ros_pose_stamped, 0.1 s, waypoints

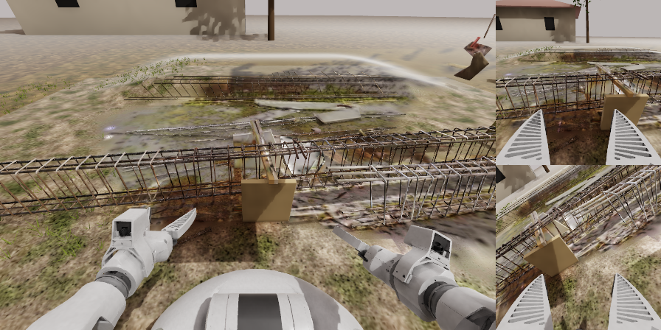R 341 -273 478, 77 0 -64, -32 -87 -38, 119. L 404 240 523, 93 -3 -38, -3 -100 1, 119. Base. Camera 42 23 978, 79 0 -62, 0 -100 0
right_pose: {position: {x: 0.3408, y: -0.2729, z: 0.4777}, orientation: {x: -0.874, y: 0.232, z: -0.413, w: 0.109}}
right_gripper: {position: 0.1191}
left_pose: {position: {x: 0.4040, y: 0.2399, z: 0.5230}, orientation: {x: 0.830, y: -0.011, z: 0.557, w: 0.011}}
left_gripper: {position: 0.1186}
base: {forward: 0.0000, left: 0.0000, turn_left: 0.000}

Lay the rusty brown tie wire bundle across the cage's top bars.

base: {forward: 0.0097, left: -0.0002, turn_left: 0.003}
